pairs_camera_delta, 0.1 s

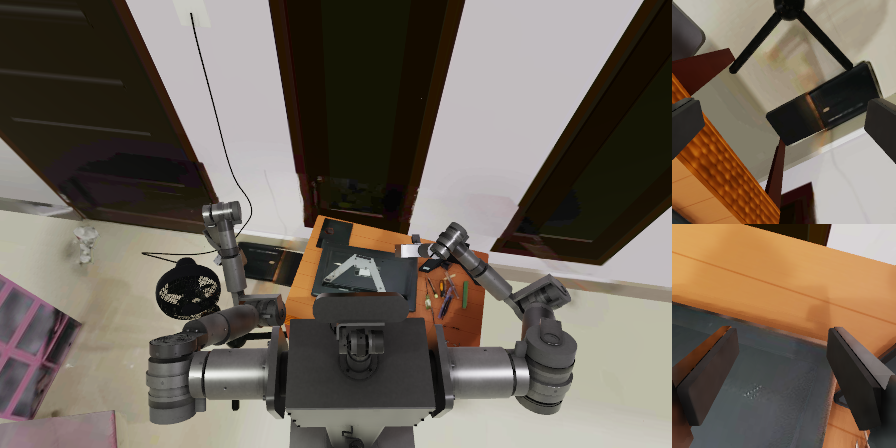R 268 94 1470, -11 5 99, 99 -2 11, 45. L -359 137 1423, 4 55 84, -73 -56 39, 80. Camera 1380, -2 -54 -84

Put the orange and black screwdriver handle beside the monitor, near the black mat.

R: position x=+59 y=+49 z=-23 rotation rx=-1.7 ry=+4.7 rz=+2.4 grip=+1 | L: position x=+0 y=+0 z=+0
